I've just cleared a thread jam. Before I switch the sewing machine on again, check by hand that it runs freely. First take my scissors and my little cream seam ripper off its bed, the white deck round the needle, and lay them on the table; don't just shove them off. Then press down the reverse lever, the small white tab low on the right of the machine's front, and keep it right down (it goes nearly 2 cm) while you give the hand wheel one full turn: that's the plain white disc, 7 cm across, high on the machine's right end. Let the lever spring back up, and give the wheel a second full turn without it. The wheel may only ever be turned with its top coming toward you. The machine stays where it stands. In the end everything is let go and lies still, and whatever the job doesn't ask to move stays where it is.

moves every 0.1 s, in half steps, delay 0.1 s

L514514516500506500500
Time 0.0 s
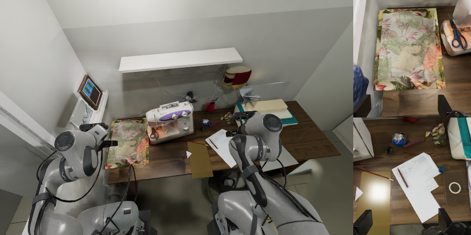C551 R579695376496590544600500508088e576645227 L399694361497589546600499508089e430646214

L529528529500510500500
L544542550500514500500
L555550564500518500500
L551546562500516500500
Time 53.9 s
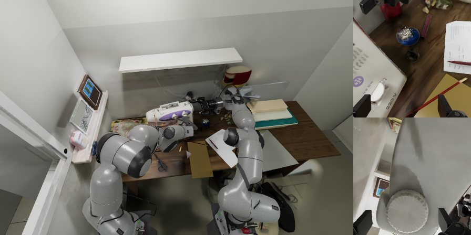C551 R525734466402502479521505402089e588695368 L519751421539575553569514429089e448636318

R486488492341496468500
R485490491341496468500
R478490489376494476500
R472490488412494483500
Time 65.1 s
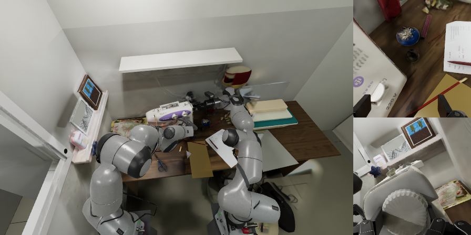C551 R521733464404499473476546586060e587700369 L519751422539575553569514429089e448636318

R502500501500500500493
R502500501500500500492
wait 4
R502500501511500502490
R502500501520500505490
R502500501534500509490
R502500501547500512490
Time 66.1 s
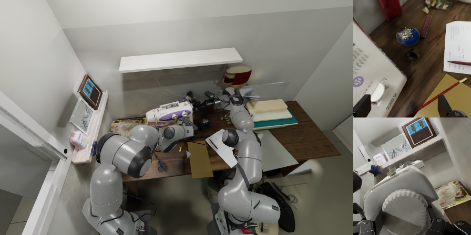C551 R521732464404500473475538589060e587700369 L519751421539575553569514429089e448636318

R502500501553500514490
R502500501556502516490
R502500501556502516490
R502500501556502516490
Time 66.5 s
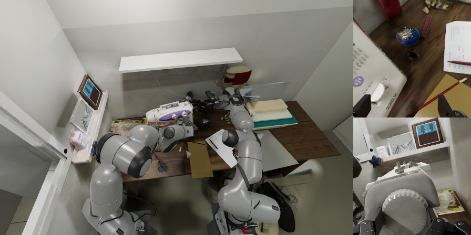C551 R521732464404500473473516595060e586700369 L519751421539575553569514429089e448636318

R502500501554502515490
R502500501553502516490
R502500501544502513490
R502498501536502510490
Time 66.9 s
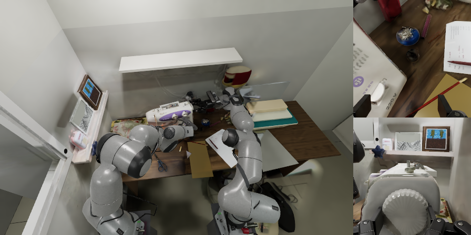C551 R521732464404500473473490596060e587700369 L519751421539575553569514429089e448636318

R502498501524502507490
R502498501516502505490
R502498501510502504490
R502498501507502504490
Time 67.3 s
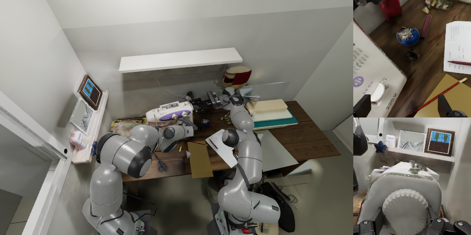C551 R521732464404500473473483595060e587700369 L519751421539575553569514429089e448636318

R502498501505502503490
R502498501505502503490
hold
hold
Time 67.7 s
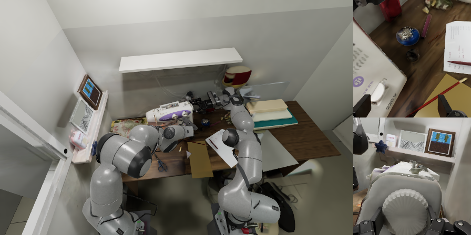C551 R521732464404500473473480594060e587700369 L519751421539575553569514429089e448636318

hold
hold
hold
R502498501499502502529
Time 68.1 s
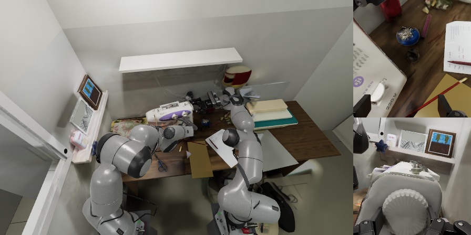C551 R521732464404500473473479594061e587700369 L519751421539575553569514429089e448636318

R502498501499502502529
R502500501497502501528
R497500501498500499518
R489498498498500499509
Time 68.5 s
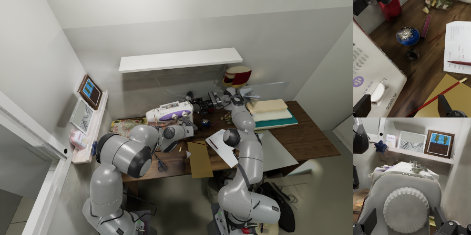C551 R523733464404499474474479594088e588700369 L519751421539575553569514429089e448636318

R487496499
R488498500
R492498502
R496500502
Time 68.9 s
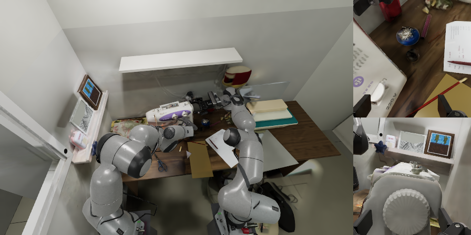C551 R521732464404500473474480594089e588699369 L519751421539575553569514429089e448636318

hold
hold
hold
R514502504500504500500
R526502504500506500500
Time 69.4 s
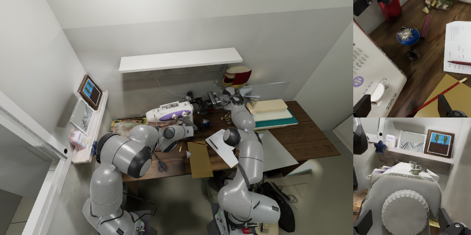C551 R521732464403500474474480595089e588698368 L519751421539575553569514429089e448636318

R539500491500510500500
R546496479500514500500
R539494475500512500500
R529490464500510500500
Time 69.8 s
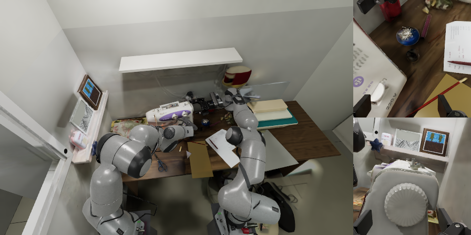C551 R527734464402500480480480596089e592692367 L519751421539575553569514429089e448636318

R517490461500508500500
R508492460500506500500
R503492464500506500500
R502492466
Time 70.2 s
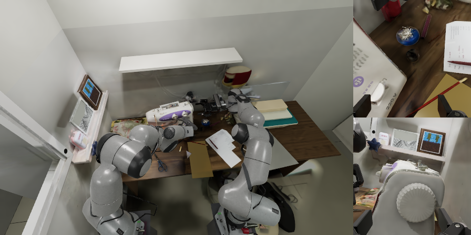C551 R530733461401500484484480597089e596682365 L519751421539575553569514429089e448636318

R502490471500506500500
R501490472
R501490475502506501500
R498488480
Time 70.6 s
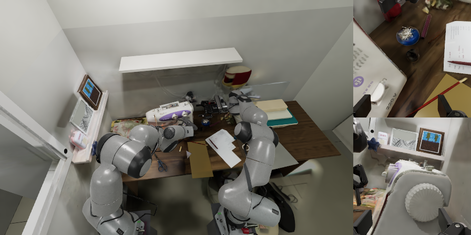C551 R531734457401501486486480597089e597676362 L519751421539575553569514429089e448636318

R497488486
R494488491
R491488495
R492488498
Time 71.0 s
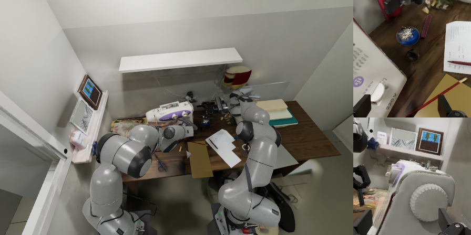C551 R531734456401501488488480597089e598673361 L519751421539575553569514429089e448636318

R492488498
R493490500
R494492501
R494496501
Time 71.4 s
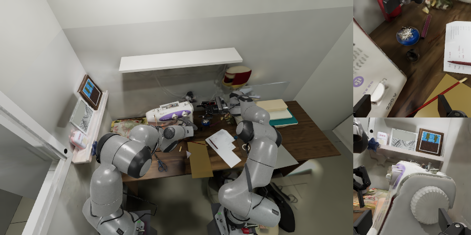C551 R531732455401500488488479597089e598672361 L519751421539575553569514429089e448636318

R497498501
hold
hold
hold
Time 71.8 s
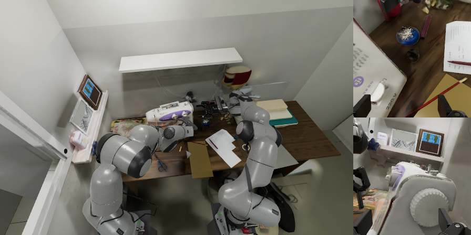C551 R530732455401500487488479597089e598671361 L519751421539575553569514429089e448636318

hold
hold
hold
hold
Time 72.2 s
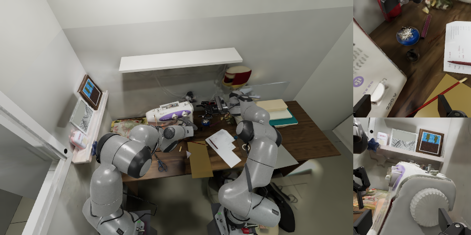C551 R530732455401500487488479597089e598671361 L519751421539575553569514429089e448636318

hold
hold
hold
hold
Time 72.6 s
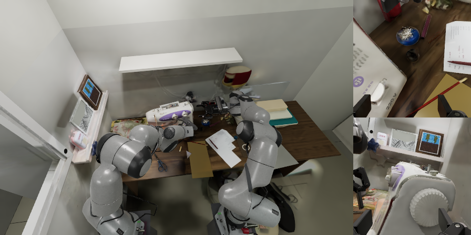C551 R531732456401500488488479597089e598671361 L519751421539575553569514429089e448636318

hold
hold
hold
